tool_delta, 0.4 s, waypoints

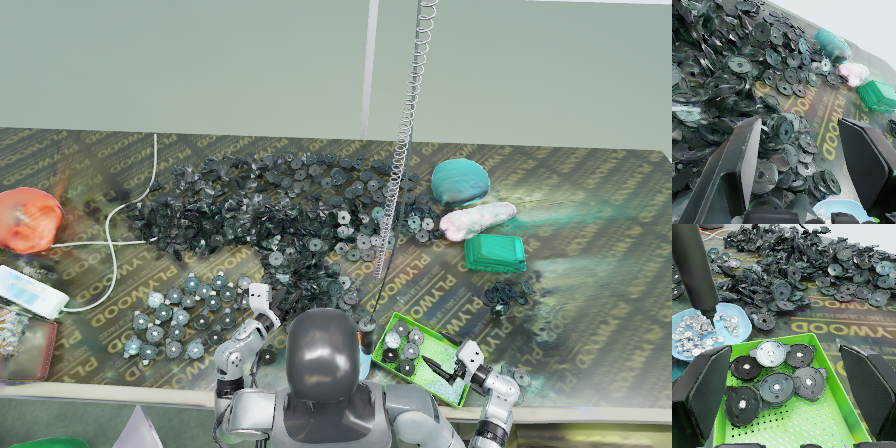R 241 973 316, -73 23 64, 66 1 75, 69. L -103 949 445, 51 26 82, 80 -48 -35, 49. Camera 1114, 1 82 57, 100 -1 0

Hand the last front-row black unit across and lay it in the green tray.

done
